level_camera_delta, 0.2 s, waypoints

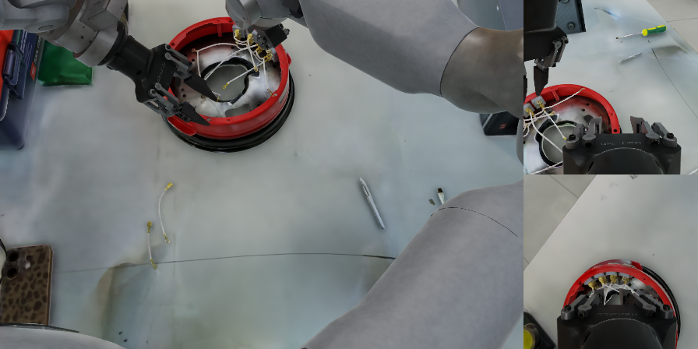R -22 788 615, -8 91 40, 62 36 -70, 23. L -97 795 484, 68 71 -15, -21 0 -98, 45. Camera 904, -2 91 42, 100 2 0

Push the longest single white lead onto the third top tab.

R493494501495496492507 L501476498500500499506
